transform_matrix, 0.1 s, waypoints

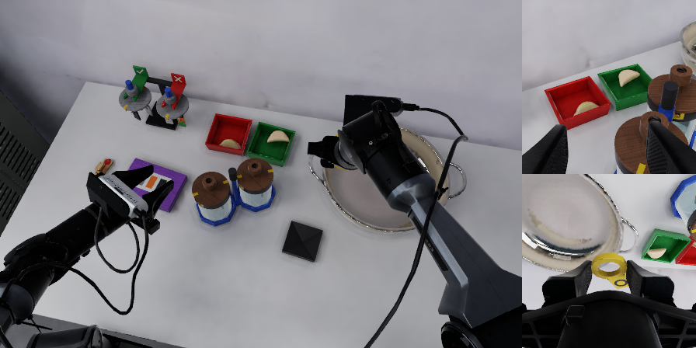R 413 -90 190, 43 1 -90, -8 100 -3, 44. L 291 234 200, 85 -44 -29, -46 -89 -2, 43. Camera 22 -10 796, 47 10 -88, 20 -98 0
right matrix: -0.901 -0.079 0.427 0.413 -0.083 0.997 0.010 -0.090 -0.426 -0.027 -0.904 0.190; gripper: 0.044
left matrix: 0.252 -0.463 0.850 0.291 -0.154 -0.886 -0.438 0.234 0.955 -0.021 -0.294 0.200; gripper: 0.043

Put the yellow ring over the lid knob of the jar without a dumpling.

right matrix: -0.774 -0.503 0.384 0.400 -0.458 0.864 0.210 -0.005 -0.437 -0.014 -0.899 0.199; gripper: 0.037
left matrix: 0.250 -0.463 0.850 0.291 -0.152 -0.886 -0.438 0.234 0.956 -0.019 -0.292 0.199; gripper: 0.044
